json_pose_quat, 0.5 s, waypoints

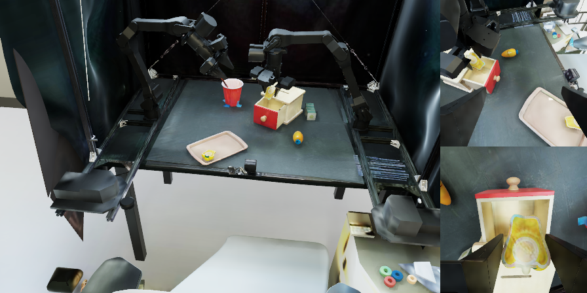R 23 -64 154, 9 0 -100, 53 85 4, 43. L -76 115 287, -16 -75 -64, -97 23 -2, 86. Camera -1344 37 872, 80 7 -60, 9 -100 0
{"right": {"position": [0.023, -0.064, 0.154], "rotation": [0.042, 0.277, 0.960, 0.011], "gripper": 0.043}, "left": {"position": [-0.076, 0.115, 0.287], "rotation": [0.325, 0.560, -0.712, 0.270], "gripper": 0.086}}

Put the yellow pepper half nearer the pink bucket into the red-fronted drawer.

{"right": {"position": [0.023, -0.065, 0.098], "rotation": [0.044, 0.279, 0.959, 0.001], "gripper": 0.000}, "left": {"rotation": [0.324, 0.561, -0.712, 0.270]}}
